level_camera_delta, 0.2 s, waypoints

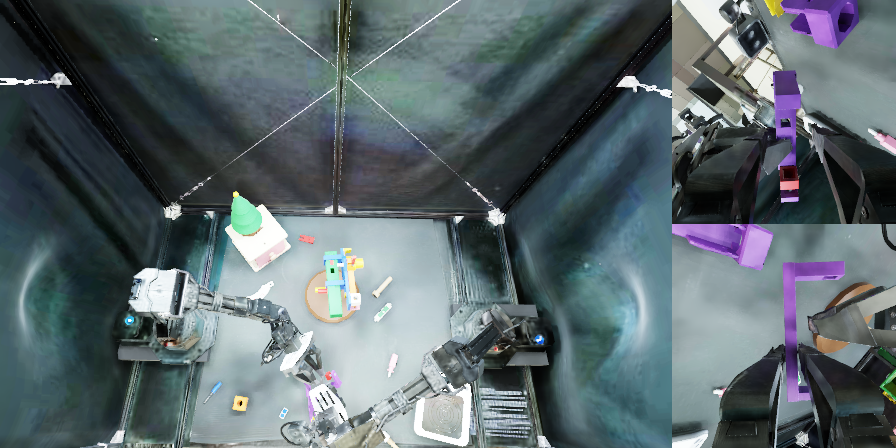R 5 1128 52, -9 84 54, -47 -52 71, 8. L -23 1132 74, 49 53 -69, 31 64 71, 32. Camera 1256, 2 90 44, 100 -2 0

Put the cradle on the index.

R500500500500500500492 L504503492500501499499
